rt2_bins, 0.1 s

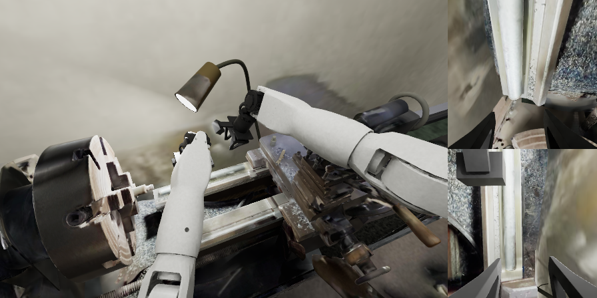R 745 41 193, 5 40 -91, 92 34 20, 44. L 649 225 107, 5 37 -93, -91 -36 -19, 45. Base. Camera 158 62 778, 69 0 -73, 0 -100 0

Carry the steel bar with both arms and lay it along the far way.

1 128 128 128 128 128 128 128 128 128 128 128 128 128 126 128 128 128
